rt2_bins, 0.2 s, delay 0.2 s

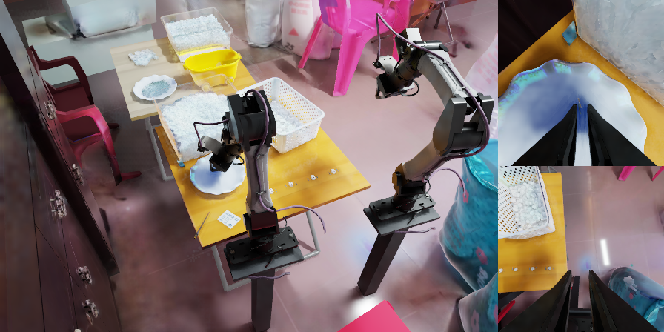R 274 -268 259, 48 2 -87, 3 -100 -1, 23. L 362 279 20, 35 42 -84, 77 -64 0, 13. Camera -559 448 991, 66 -21 -72, -31 -95 -1

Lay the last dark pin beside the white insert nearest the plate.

0 128 128 128 128 128 128 189 127 128 128 128 128 128 219
